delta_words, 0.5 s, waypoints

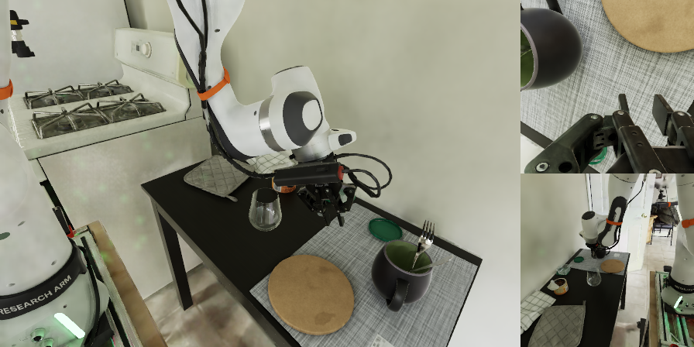R 177 410 447, 36 91 -20, -79 41 46, 30. Camera 518, 0 53 85, 100 -1 0

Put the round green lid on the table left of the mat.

R right 140 down 54 away 89 tipaway 11 cw 1 tipleft 21 open 1
